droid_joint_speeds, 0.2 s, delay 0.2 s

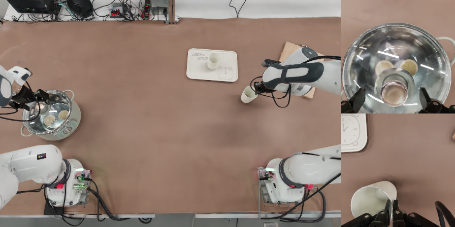R joints 9 -3 -1 -156 23 154 -6, 405 -453 95, 2 17 -99, -8 -98 -17, 3. L joints 13 -35 7 -166 5 131 -4, 291 636 189, -2 0 -100, 35 -94 -1, 84. Camera -83 8 1068, 36 1 -93, 0 -100 -1

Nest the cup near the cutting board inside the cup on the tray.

[0.05, 0.09, 0.06, 0.37, -0.08, -0.26, 0.16, 1.00, -0.01, -0.15, -0.02, 0.19, -0.01, -0.34, 0.00, 0.00]
